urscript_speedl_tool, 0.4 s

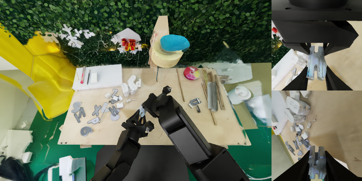R 39 539 209, -45 83 34, 70 56 -44, 27. L 15 543 175, 32 29 90, 71 56 -43, 31. Base. Camera 656, -1 88 48, 100 1 0

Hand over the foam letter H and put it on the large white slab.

speedl(in_tool([0.000, 0.000, 0.000, 0.00, 0.00, 0.00]), a=5) # right
rq_move(198) # right
speedl(in_tool([0.000, 0.000, 0.000, 0.00, 0.00, 0.00]), a=5) # left
rq_move(188) # left
set_base([0.000, 0.000, 0.000])
